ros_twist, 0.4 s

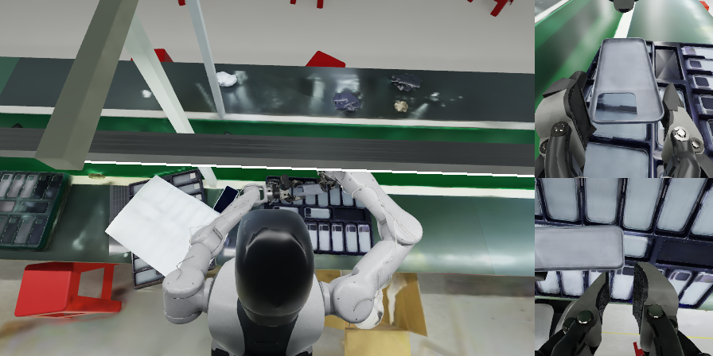R 465 -264 223, 0 0 -100, 14 -99 0, 19. L 451 -164 174, 13 -99 0, -99 -13 1, 59. Camera 54 9 1323, 37 0 -93, 3 -100 1

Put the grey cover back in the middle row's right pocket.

right_twist: {linear: {x: 0.002, y: -0.004, z: -0.047}, angular: {x: 0.00, y: -0.01, z: 0.00}}
right_gripper: {position: 0.018}
left_twist: {linear: {x: 0.001, y: 0.001, z: -0.001}, angular: {x: 0.00, y: 0.00, z: 0.00}}
left_gripper: {position: 0.018}
